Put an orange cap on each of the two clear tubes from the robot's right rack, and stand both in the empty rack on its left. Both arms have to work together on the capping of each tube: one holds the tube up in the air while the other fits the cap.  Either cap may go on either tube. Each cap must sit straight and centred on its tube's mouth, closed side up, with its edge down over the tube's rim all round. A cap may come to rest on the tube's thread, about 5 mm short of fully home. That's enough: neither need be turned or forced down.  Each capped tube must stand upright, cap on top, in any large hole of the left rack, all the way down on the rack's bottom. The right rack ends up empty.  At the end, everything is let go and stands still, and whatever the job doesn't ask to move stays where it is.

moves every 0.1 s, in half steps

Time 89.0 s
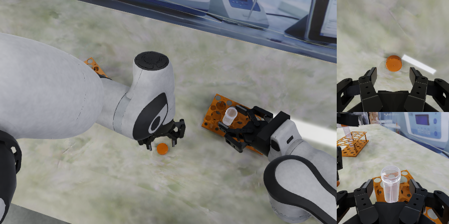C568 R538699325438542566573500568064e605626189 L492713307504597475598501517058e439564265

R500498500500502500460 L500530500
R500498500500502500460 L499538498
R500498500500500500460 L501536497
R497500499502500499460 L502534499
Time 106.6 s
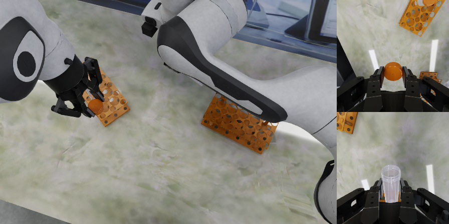C568 R505680355500600501550499587027e574622257 L456656314524596488544500590032e417555210

R461478483528494554490
R448484482528494554490
R431486476528494554490e567552436
R420484476529494556490e558550441
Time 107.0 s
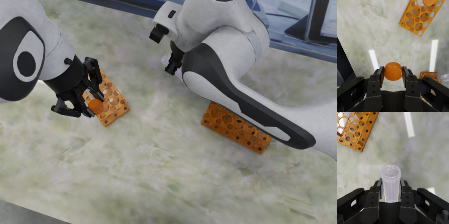C568 R498680353475596514549500587027e585626248 L456656314524596488544500590032e417555210

R418484476528496554490
R420482474528496554490
R418480474528498554490e536556455
R419478478530498553490e529558459
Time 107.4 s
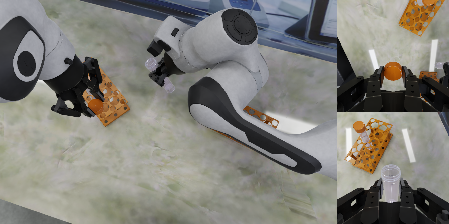C568 R486680349451583525548501588027e591633241 L456656314524596488544500590032e417555211

R427480482532498553490 L508498512
R431478483531498551490 L514498523
R441476488531498549490e511564475 L528496548
R451474493530498547490e508560480 L542500570501502502490
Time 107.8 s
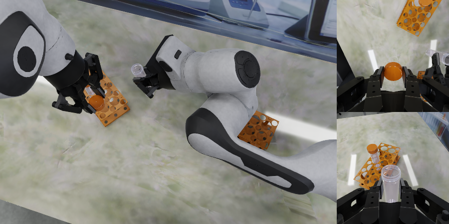C568 R477680346434567534547502588027e593639237 L456654316524596489544499590032e418555211

R468476498526498535490 L545504574
R482476502522498529490 L551508584
R489474506521498525490e502526493 L552510592
R492474507520498521490e501514496 L550510593
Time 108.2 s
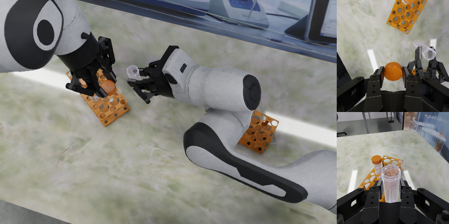C568 R473679345423550540547502588027e594644235 L463653326524596488545500589032e420554223

R496480506515498514490 L549512598
R497482505511498507490 L547516596501502502490
R497480505509496503490e497464511 L543516591
R497480505507496502490e496450514 L533518575
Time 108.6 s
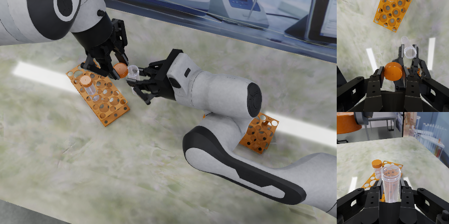C568 R473679345420543541547503588027e594644235 L469652337525596487545500589032e422553235

R499484504508498497490 L527526563504502505490
R497486505506498494490 L523530551504502505490
R494486506506496492490 L519532544504502505490
R492486507506496494490e490438522 L518532541504502505490
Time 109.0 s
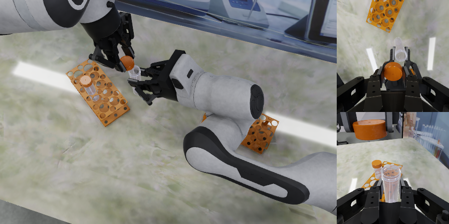C568 R473678345420543542548503588027e594640235 L472654342525596486545501589032e424554242

R492486507506496494490e489438523 L514530537506502504490
R492488507506496494490 L513524532506502504490
R491488505506496492490 L511526526506500504490
R491486505506496494490e489452516 L508528523506500504490
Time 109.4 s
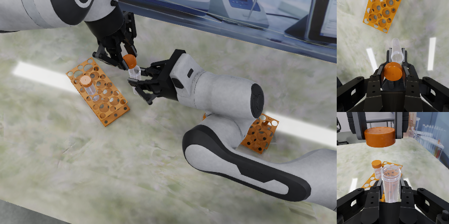C568 R474678345420543542547503588027e594637236 L473656344524596486546502589032e424555245

R491486505506498494490e489456516 L506532519506500504490
R491488505506498494490 L506530517506502504490
R489486506506496494490 L506526517506502504490
R489486506504496494490 L505522515508502504490
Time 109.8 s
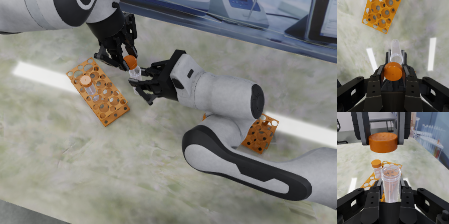C568 R474679345420543542548502588027e594634237 L473658345524596485545502589032e424555246

R487486506505496496490e490474514 L505518515508502504490
R487486506505496496490e490474514 L505516515508502504490
R487484506507496496490 L504516513506502504490
R487484506506496494490 L504516513506502504490
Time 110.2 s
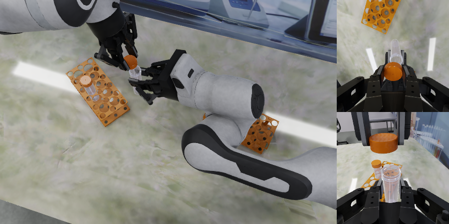C568 R474678345420543542548503588027e593633237 L473658345524596486545502589032e424555247

R489486506506496494490 L504516513506502504490
R489486506507496496490 L504516513506502504490
R489486506507496496490 L504516513506502504490
R487486504505496496490 L506516511
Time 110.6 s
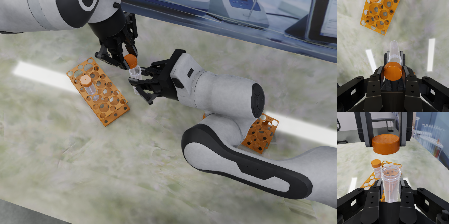C568 R474678345420543542548503588027e593632237 L473659346523596487546501589032e425555247

R487486504505496496490 L506512506
R487486504505496496490 L503506503
R487486506507496496490
R487486506507496496490
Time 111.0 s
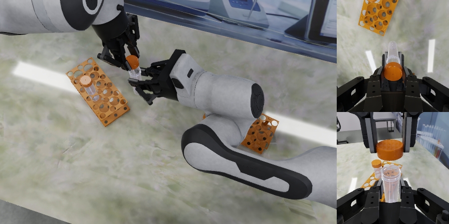C568 R474678345420543542547502588027e593632237 L474661346522597487546501589032e425555248

R489486506505498496490
R492486507505498496490
R494488506
R494488506
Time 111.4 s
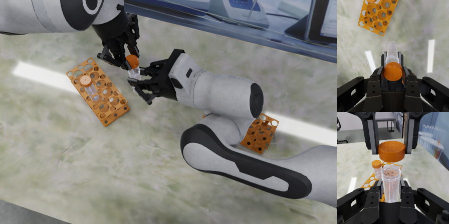C568 R473678345420543542547501588027e593632237 L474661346522597488546501589032e425555248

R493488504
R493488504
R493490504
R493490504
R493490504
R493490504
R493490504
R493490504 L501506497
R493490504 L501514496
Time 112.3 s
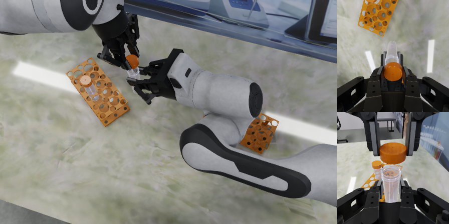C568 R473677345420544542547500589027e593631238 L474661347522597488546500589032e425555248

R497492505 L503522495
R499494504 L502526493
R501498504 L503528495
R501498504 L501528496
